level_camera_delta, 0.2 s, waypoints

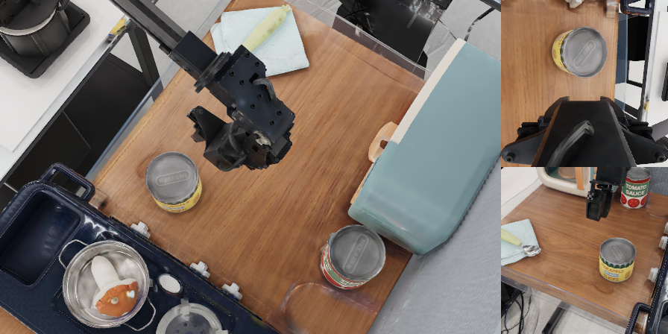R -43 690 247, -41 89 21, -73 -46 51, 35. Camera 796, 0 95 30, 100 0 0

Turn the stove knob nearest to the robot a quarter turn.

R485500467502502507501
